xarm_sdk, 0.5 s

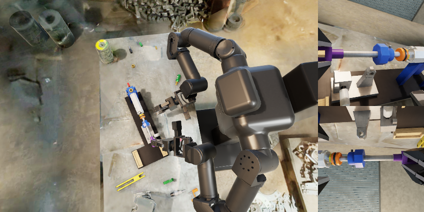R 341 -105 161, 93 28 -22, 21 5 98, 54. L 367 65 149, 74 -30 -60, -66 -21 -72, 22. Camera 364 209 1220, -4 -31 -95, -99 12 0
right.set_servo_cartesian([341.2, -104.9, 161.0, 102.8, -0.6, 106.8])
right.set_gripper_position(432)
left.set_servo_cartesian([366.8, 65.3, 149.2, -129.7, -20.5, -95.7])
left.set_gripper_position(176)

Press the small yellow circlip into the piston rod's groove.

right.set_servo_cartesian([341.3, -104.9, 161.0, 102.8, -0.7, 106.8])
right.set_gripper_position(434)
left.set_servo_cartesian([373.5, 42.8, 148.8, -129.7, -20.9, -95.4])
left.set_gripper_position(0)
